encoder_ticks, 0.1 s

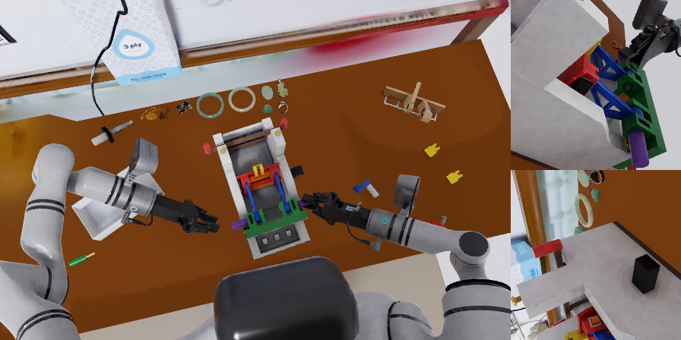R joints -30 105 -94 -95 106 66 9, 240 -141 115, 54 77 -36, -49 -6 -87, 16. L joints -43 -96 105 41 75 102 -121, 241 76 131, -42 -76 -50, -70 -8 71, 24. Camera 118 7 975, 25 -6 -97, -22 -97 0
1711,3246,976,966,3252,2798,2154,16,1563,951,3238,2510,2902,3204,676,24

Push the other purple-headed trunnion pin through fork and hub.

1709,3247,974,959,3248,2794,2159,28,1563,951,3238,2510,2902,3204,676,24
